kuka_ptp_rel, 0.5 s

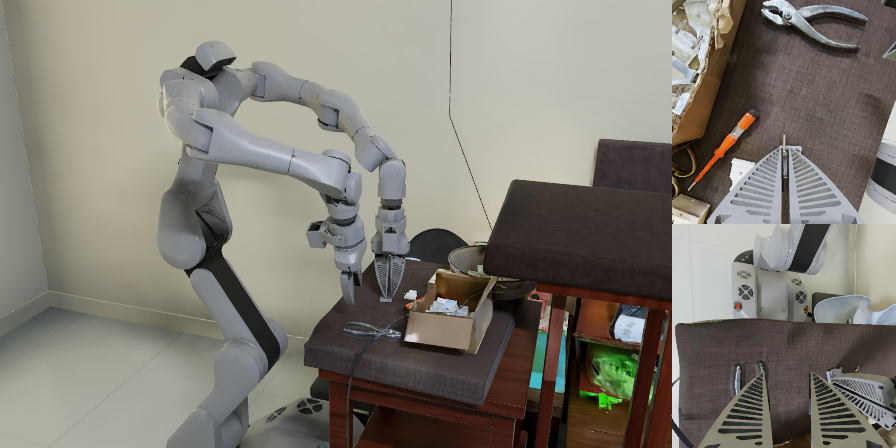R joints 19 -58 -105 -76 -34 68 28, 487 -220 90, -2 38 -93, 0 93 38, 54. L joints -11 -8 103 -47 -43 64 -47, 537 -71 24, 2 -6 -100, -96 -26 0, 6. Camera 967 -1668 823, -32 88 -34, 94 34 0

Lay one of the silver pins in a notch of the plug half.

R: GRIP(54.7)
L: PTP_REL {A1 -0.93, A2 1.18, A3 -0.59, A4 -2.33, A5 -0.27, A6 1.23, A7 0.04}
L: GRIP(13.0)
